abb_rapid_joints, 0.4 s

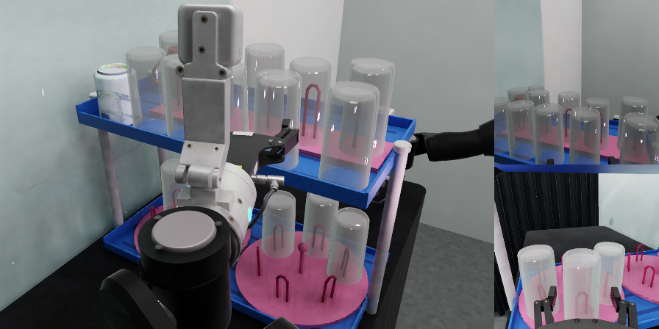R joints 7 52 -29 -81 54 -21 66, 384 -168 139, 27 96 0, 96 -27 0, 71. L joints 2 62 -20 -111 -69 27 -56, 397 181 421, 34 -94 0, -94 -34 0, 71. Camera 165 589 631, 44 -75 -49, -86 -50 0
T_ROB_R: MoveAbsJ [6.7,52.2,-28.8,-80.8,53.8,-20.6,65.6], vmax, fine, tool0;
T_ROB_R: g_MoveTo 70.5;
T_ROB_L: MoveAbsJ [1.9,62.2,-20.4,-110.9,-68.5,27.3,-56.0], vmax, fine, tool0;
T_ROB_L: g_MoveTo 71.2;

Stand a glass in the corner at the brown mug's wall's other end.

T_ROB_R: MoveAbsJ [8.7,49.4,-30.8,-82.5,50.7,-18.6,61.6], vmax, fine, tool0;
T_ROB_R: g_MoveTo 71.6;
T_ROB_L: g_MoveTo 71.5;
